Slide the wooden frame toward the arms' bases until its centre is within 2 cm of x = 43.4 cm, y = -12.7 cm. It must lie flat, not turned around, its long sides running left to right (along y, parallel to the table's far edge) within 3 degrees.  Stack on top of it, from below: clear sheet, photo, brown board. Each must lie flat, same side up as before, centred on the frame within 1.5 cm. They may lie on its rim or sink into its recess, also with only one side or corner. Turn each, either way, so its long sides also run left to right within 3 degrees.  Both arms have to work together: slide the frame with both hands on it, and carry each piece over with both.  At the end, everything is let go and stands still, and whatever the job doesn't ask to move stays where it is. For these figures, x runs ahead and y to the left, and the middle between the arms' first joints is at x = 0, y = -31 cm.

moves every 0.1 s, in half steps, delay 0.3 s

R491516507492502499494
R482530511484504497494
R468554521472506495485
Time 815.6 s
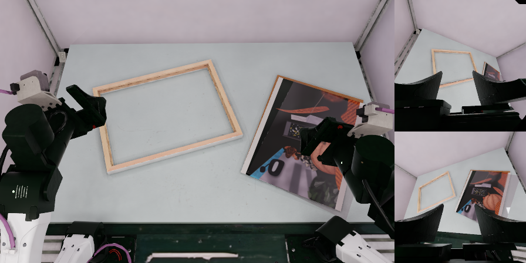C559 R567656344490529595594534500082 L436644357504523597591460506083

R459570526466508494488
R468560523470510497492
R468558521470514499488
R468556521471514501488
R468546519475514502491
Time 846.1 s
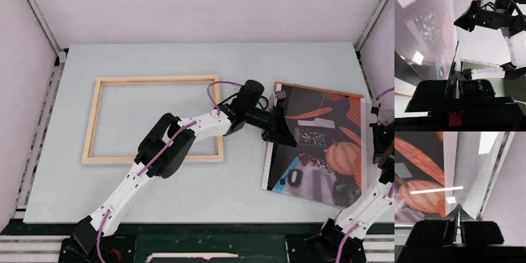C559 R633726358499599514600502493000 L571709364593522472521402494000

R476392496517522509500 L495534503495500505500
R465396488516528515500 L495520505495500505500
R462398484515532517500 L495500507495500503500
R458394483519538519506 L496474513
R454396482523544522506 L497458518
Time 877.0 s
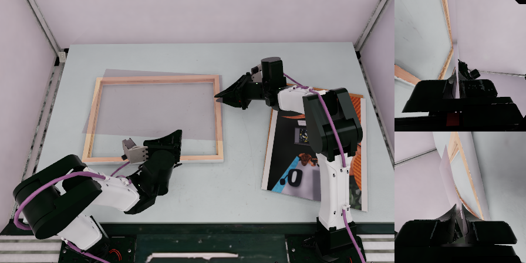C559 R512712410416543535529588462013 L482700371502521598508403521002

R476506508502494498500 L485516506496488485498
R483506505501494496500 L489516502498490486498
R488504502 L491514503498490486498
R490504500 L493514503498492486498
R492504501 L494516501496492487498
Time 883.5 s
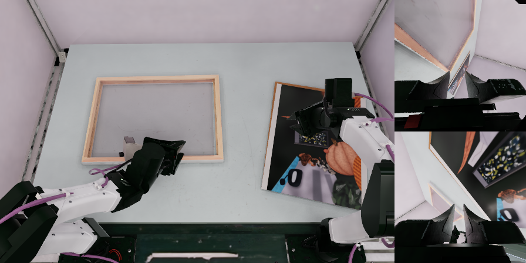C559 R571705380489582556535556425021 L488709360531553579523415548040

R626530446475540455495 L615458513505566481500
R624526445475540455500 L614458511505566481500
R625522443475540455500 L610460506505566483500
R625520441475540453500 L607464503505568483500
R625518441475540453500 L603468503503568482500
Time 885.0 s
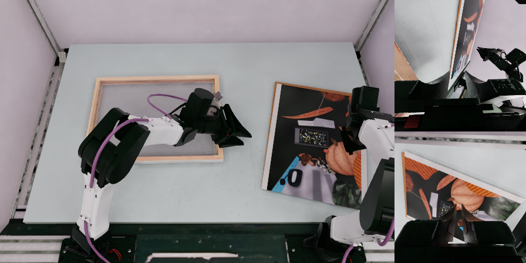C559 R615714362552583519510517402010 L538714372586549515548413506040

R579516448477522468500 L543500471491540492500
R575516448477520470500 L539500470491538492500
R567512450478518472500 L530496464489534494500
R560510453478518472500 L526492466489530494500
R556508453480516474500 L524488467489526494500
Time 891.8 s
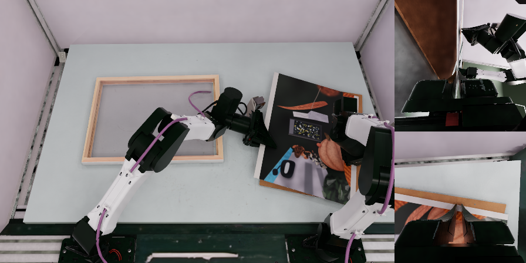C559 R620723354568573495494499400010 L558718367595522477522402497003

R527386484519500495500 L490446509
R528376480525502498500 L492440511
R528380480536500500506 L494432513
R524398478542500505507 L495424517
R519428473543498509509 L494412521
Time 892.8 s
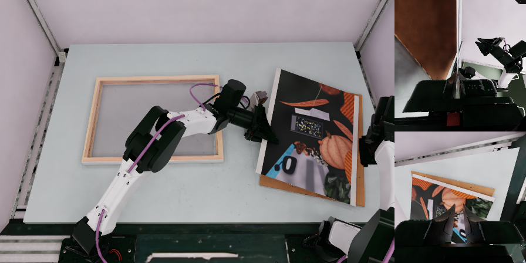C559 R614700347545585526494532406020 L559712368593526476526403498002

R511466492553492509507 L520432501503450494499
R511468492551492508500 L533430499503446494499
R512470490551490508507 L540432503503442492499
R508472489552490506500 L539432512501438492499
R506472487552488506507 L531434521501444492499
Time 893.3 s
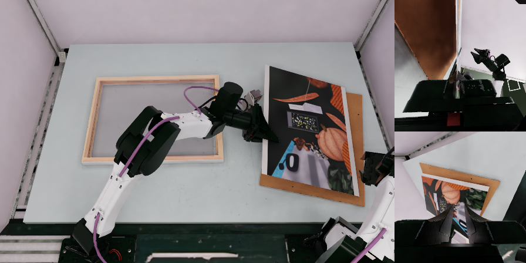C559 R612701342528582551484556419030 L560709366595530494530405501002

R502474486552486504500 L524436528500450490499
R501474484552486504506 L513440533500462488499
R497478481550486504500 L503444531498474486499
R494500485544486505506 L498444524498484486499
R494516489538486502505 L497446518498488486499
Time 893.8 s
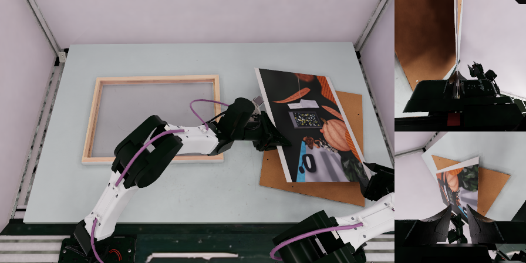C559 R610699338515565575472575440038 L566707364592534519533406506002

R495522493531488497500 L496446513498492486499
R507520497518492487500 L496446512498492486499
R516516499510496477500 L499448508500496488499
R522514500503498472500 L501454504502498488499
R524516500498500475500 L504462501506502491499
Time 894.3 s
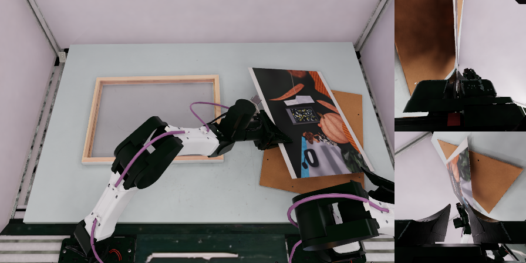C559 R607703336501546589459581459044 L566706366591533525532406510002

R524520500495502479500 L504470499508504491499
R524520500495502481500 L505478497507504493499
R524522500494504485500 L504486499507504495499
R525514498494504485500 L502492498505504497499
R525508498494504485500 L502496498
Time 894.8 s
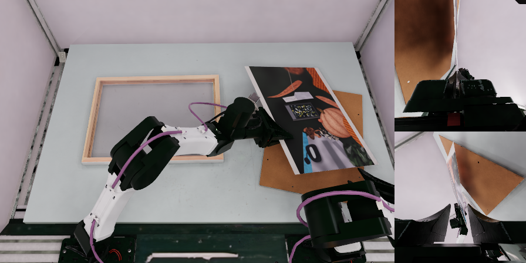C559 R606706337501542591465585461044 L566702367591531527529405512002

R525504496494504485500
R523504496494504487500
R521504495494504489500
R521502495494506489500
R519502495494506489500
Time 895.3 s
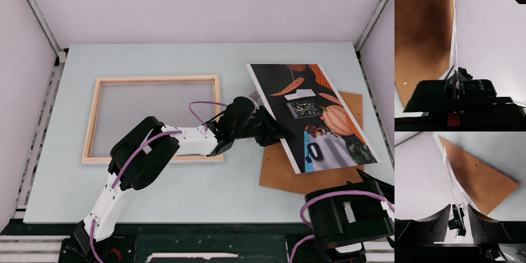C559 R607708337501542591466586461044 L567700367592528526527404510002

R517502495493504491500
R515504494493504493500
R511506496494504497500
R509502497
R506500499
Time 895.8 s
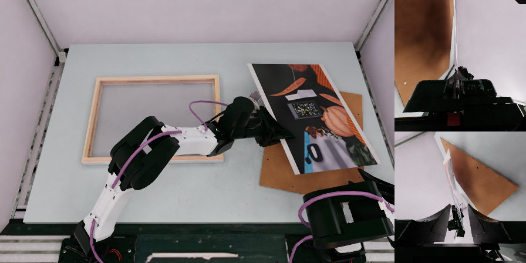C559 R608707337503542590469586461044 L567700367592528526527404509002

R504498499
R504496501
R504496501
R502496500
hold
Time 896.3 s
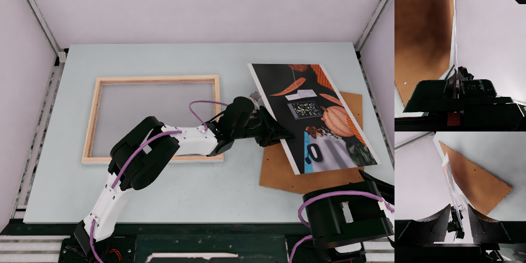C559 R609708337505544589469586459044 L567700367592528526527404509002

hold
hold
hold
L498504500
L498506500
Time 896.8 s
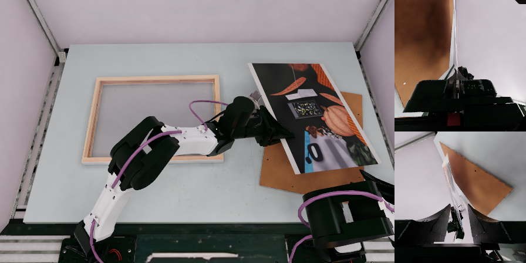C559 R609708337505544589469586459044 L567699367593528526526404509002

R479500517500504500500 L498506500
R460500534498508500500 L498504500
R466506557498508500500 L498504500
R488516573497510506500 L498504500
R521522568496516513500 L498504500
R535522558496520512500 L498504500
R539512537500520502495 L498504500
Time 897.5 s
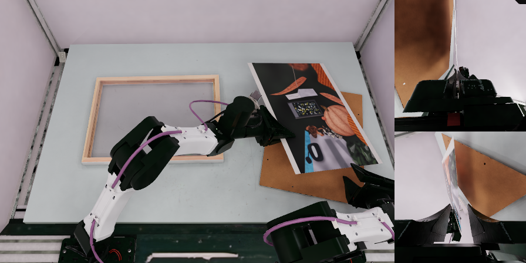C559 R603706342506543590477588459044 L567699367593528526526404509002

R529506519503516496495 L498504500
R519504507503512496495 L498504500
R508510501500508498495 L500504500
R502514500498504500495 L500504498
R498516500498504500495 L500504500
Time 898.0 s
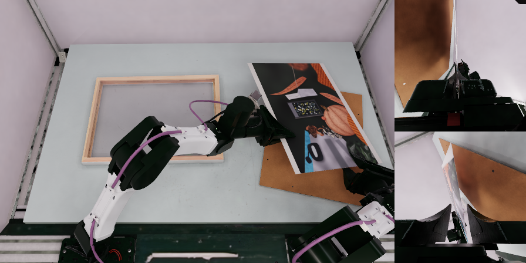C559 R607708351508545589469586459040 L567699367593528526526404509002

R496514499498502500495 L500504500
R498510500498500500495 L500504500
R500502500500500498495 L500504500
R502500500500500498495 L500504500
R500500500500500500495 L500504500
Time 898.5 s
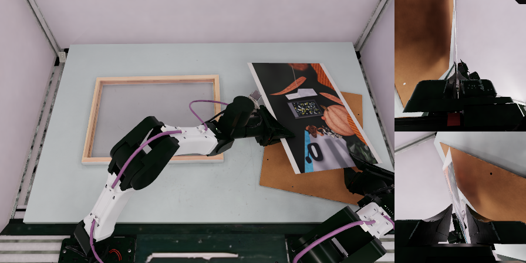C559 R607710351510546588468585459032 L567699367593528526526404509002

R498500500500500500495 L500504500
R498500500500500500495 L500504500
R498500500500498500495
R498500500500498500495 L500504500
R498500500500498500495 L500504500
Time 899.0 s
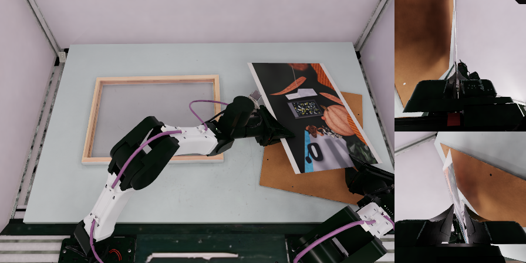C559 R607709351510546588468586460024 L567699367593528526526404509002

R498500500500498500495
R498500500500500500495 L500504500
R498500500500500500495 L500504498
R498500500500500500495 L500504498
R500498500500498500495 L500504498
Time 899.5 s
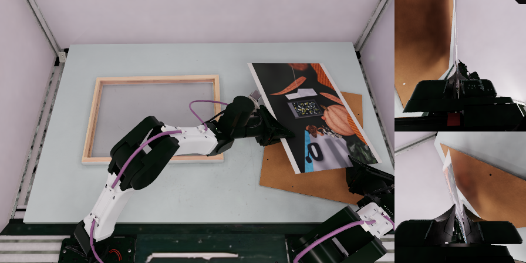C559 R607710351510546588468586459017 L567699367593528526526404509002

R500498500500498500495 L498504498
R500498500500498500495 L498506498
R500498500500500500495 L500506498
R500496500502500500495 L500504498
R491492505502496500508 L488502496502496502499
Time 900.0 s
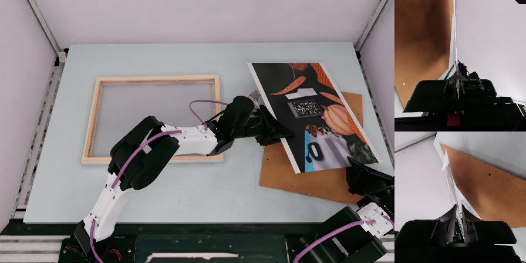C559 R607710351510546588468585459012 L567699367593528526526404509002

R484486510502490500500 L479500494502490502499
R467484519502482500500 L459498489502482500499
R455480527502474500500 L441492486504476501499
R441472539504466499500 L425484488506466501499
R433468548506460499500 L414478490508458499499
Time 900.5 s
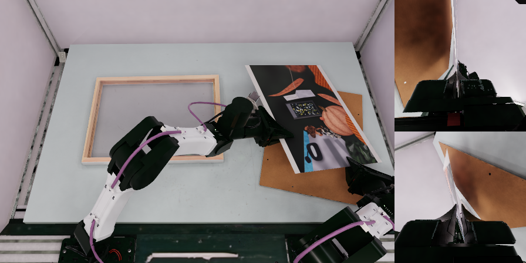C559 R606710351509546588469585458011 L565700367592528527526404511002

R453470539506470499500 L438482494508468499499
R452470543506472499500 L442482495508466499499
R449468548506472499500 L442482497508464499499
R454470545506476499500 L444484497508466499499
R448472548508472499500 L441482499508464501499
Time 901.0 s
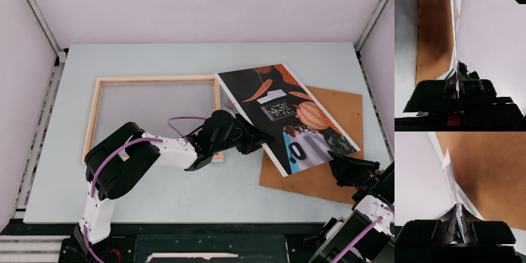C559 R594709357489548587479585451012 L551699364585529544524404517002

R443474549508472501500 L441484499508464501499
R446478548506474501500 L443488499506466501499
R439476553508472501500 L439488500508464501499
R436476554508472501500 L439488502508462499499
R437478552506474501500 L441492502508464501499
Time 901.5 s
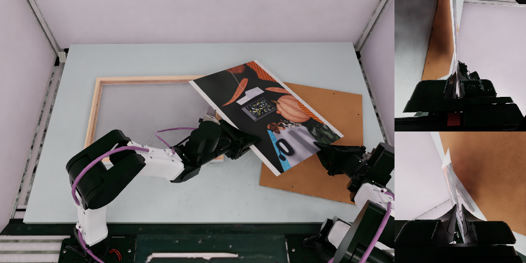C559 R582708365471548583491585448012 L538697363574529561520404520002

R432480554506474503500 L439492504506464501499
R430482553506474503500 L438492506506464501499
R428486553505472505500 L438496506506464501499
R424488554503472505500 L436498508506464501499
R422488554503472505500 L436498508506464501499
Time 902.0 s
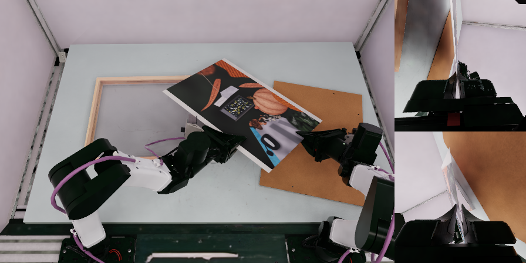C559 R570707373457547577502586449012 L528696364561527574516404522002

R420488554503472505500 L436498508506464501499
R417490551503472505500 L434500507506464501499
R415494549503472505500 L436502510504466501499
R417494547503472505500 L436502510504466501499
R415496547501472504500 L436504510504466501499
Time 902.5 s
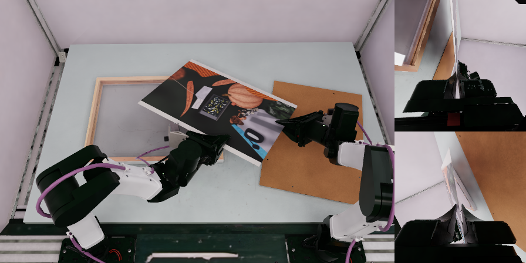C559 R556707384443546568511586451012 L516697365545526585512403523002

R413496547501472504500 L435504512504468501499
R414498545501472504500 L438506510504468501499
R412502540499472504500 L437508512502470500499
R412504540500472502500 L437508512502470500499
R415504539500472502500 L437508512502472500499
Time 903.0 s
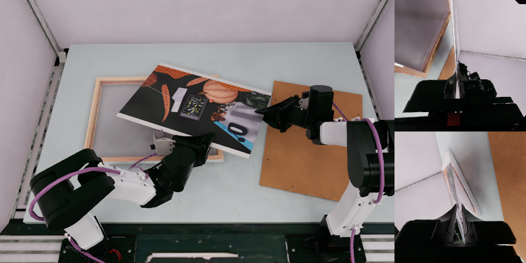C559 R541708394431545558519587455012 L505698368528524593508403523002

R413506538500472502500 L439510512502474500499
R415508537498474502500 L441510513500474500499
R422508532498476502500 L445510513500476500499
R442506519498482500500 L460508508500484500499
R451508514496484499500 L465510504500486500499
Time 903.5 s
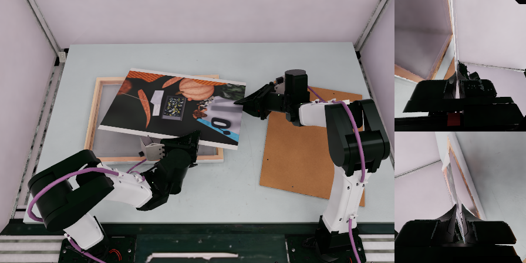C559 R526709402423543547525588459012 L496700371512523597505403522002

R458508511496486499500 L469510503498488498499
R455508513496486499500 L469510505500488500499
R462510510496488499500 L473510504498490500499
R469510505498490500500 L477510502498492500499
R473510504498492500500 L480510501498492500499
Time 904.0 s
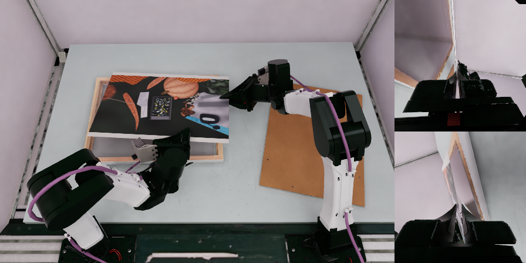C559 R516710407418543538528588462012 L489700373502522598502402522002

R475512502496492499500 L482510499498494500499
R475510504498492498500 L482510499498492500499
R475510504498492498500 L482510501498492500499
R477510502498492498500 L482510499498494500499
R482512499496494497500 L486510500
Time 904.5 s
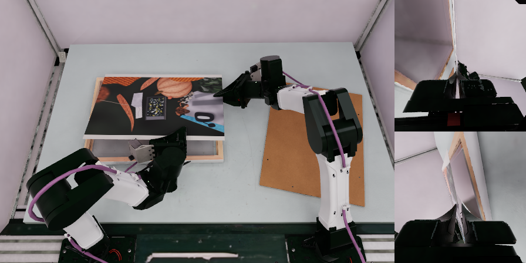C559 R511710410416542535530588464012 L486701374497522598502402522002

R486512498496496497500 L488510498
R490510496 L492510497
R493510495 L492510497
R493510495 L492510497
R493510495 L492510497
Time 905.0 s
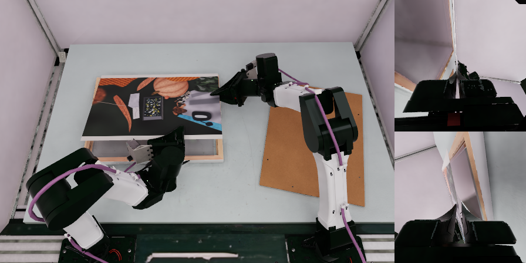C559 R509711411416543533531588464012 L484701375495522597501402522002

R492510497 L492508497
R494508497 L494506497
R498504498 L498504500
hold
hold
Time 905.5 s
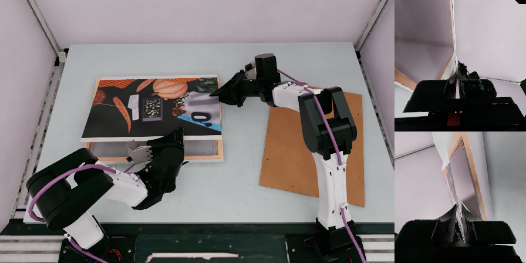C559 R508712410416544531532588464012 L483702374495523597500403523002

hold
R496502499500498500500 L498502500
R494502501 L496502499500496502499
R494504501 L496502499
R494504499 L496504499
R496506499 L496504501
R496504499 L496504501
R496514499 L496514501
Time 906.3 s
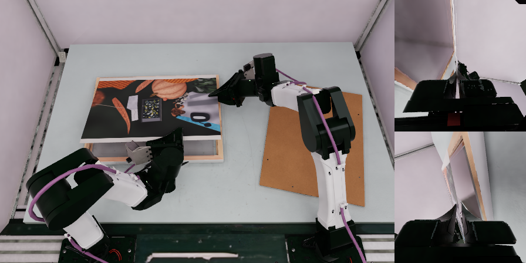C559 R507712410415544531532588464012 L483702374494523597500403523002

R496524499 L496524501
R496532499 L496532501
R496532499 L496534499
R496518497501498504519 L496522499
R496504497501498504519 L496510499
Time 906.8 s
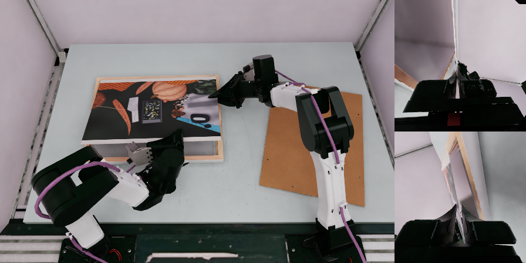C559 R507716411416545530533587464012 L483706374494523597500403523002

R512496490501500504514 L494500499
R529490486 L496498497
R556488477 L496490499500498500520
R577476474506502503500 L496480501498498500520
R581456475 L495472505496498499537
